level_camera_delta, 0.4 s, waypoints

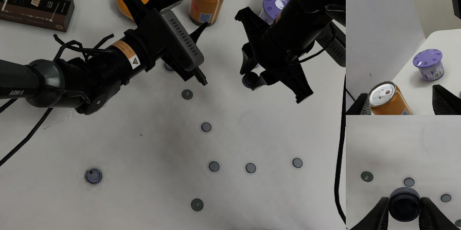R 193 563 312, -12 99 -1, 54 6 -84, 24. L 84 532 405, 70 13 70, 64 32 -70, 50. Camera 708, 10 92 39, 99 -10 0

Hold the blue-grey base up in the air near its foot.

R499495499500501501488 L580576426505523503501
